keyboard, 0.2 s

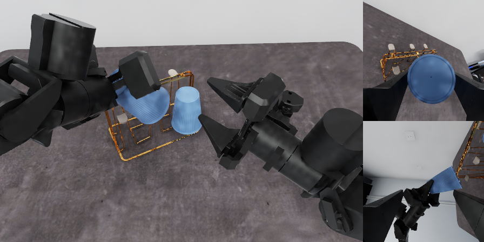R 45 318 314, -77 -13 62, -10 99 8, 86. L -101 339 372, 31 55 77, 87 -50 1, 61. Camera 623, 0 76 66, 100 0 0

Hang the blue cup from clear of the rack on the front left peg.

R> x1 L> a3 f2 w2 e1 j6 x17
